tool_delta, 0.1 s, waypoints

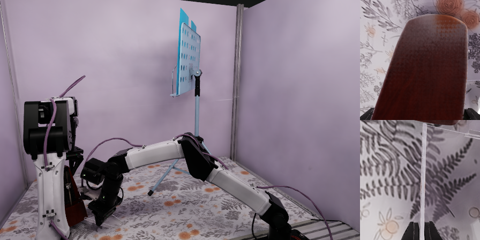R -275 497 696, -35 93 11, 37 3 93, 2. L -409 344 746, -13 99 -7, 61 13 78, 52. Camera 531, 0 20 98, 100 0 0

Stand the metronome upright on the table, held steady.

R490499510496497502498 L506489493504503495489
